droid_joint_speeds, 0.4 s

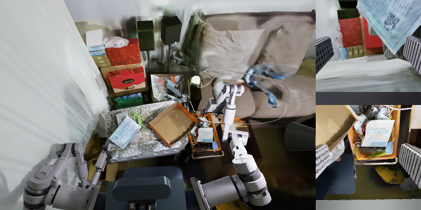R joints -61 81 120 -105 19 141 -3, 449 -409 253, -3 3 -100, 0 -100 -3, 81. L joints 41 88 69 -92 21 126 -76, 343 292 103, 96 -25 -13, -11 8 -99, 81. Camera -20 -42 1331, 47 -2 -88, -4 -100 0

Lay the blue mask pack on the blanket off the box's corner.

[0.00, 0.00, 0.00, 0.00, 0.00, 0.00, 0.00, 0.00, -0.14, -0.03, 0.54, 0.01, 0.10, -0.15, -0.03, 0.00]
